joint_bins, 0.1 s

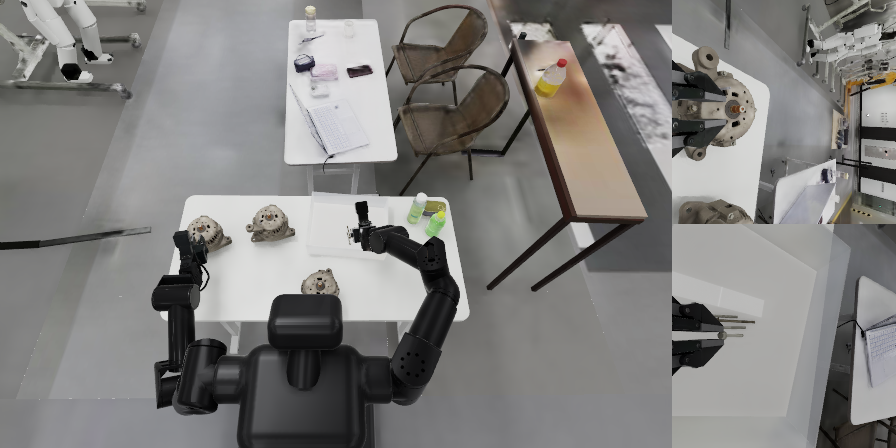R joints -80 -31 114 -69 -115 18 -25, 613 -177 88, 55 11 -83, 19 -98 0, 8. L joints 4 23 17 -117 34 53 13, 516 424 204, 86 17 -47, 19 -98 -1, 19. Camera -107 -46 1430, 49 -3 -87, -1 -100 3

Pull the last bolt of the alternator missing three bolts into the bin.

130 130 128 132 129 127 130 0 128 128 128 128 128 128 128 46
